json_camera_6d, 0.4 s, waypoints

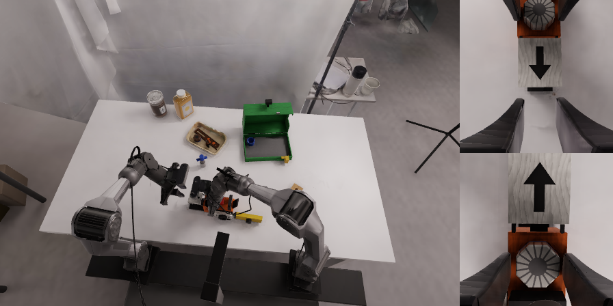R -74 184 1023, -26 46 85, 17 -85 51, 44. L -185 146 996, 45 52 73, -17 85 -51, 24. Camera 1059, 1 -51 -86
{"right": {"position": [-0.074, 0.184, 1.023], "rotation": [-0.952, -0.271, -0.141, 0.166, -0.846, 0.507], "gripper": 0.044}, "left": {"position": [-0.185, 0.146, 0.996], "rotation": [0.879, -0.101, -0.466, -0.171, 0.845, -0.506], "gripper": 0.024}}

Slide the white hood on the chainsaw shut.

{"right": {"position": [-0.053, 0.156, 0.964], "rotation": [-0.933, -0.267, -0.241, 0.166, -0.914, 0.369], "gripper": 0.044}, "left": {"position": [-0.185, 0.146, 0.996], "rotation": [0.879, -0.102, -0.465, -0.169, 0.846, -0.505], "gripper": 0.024}}
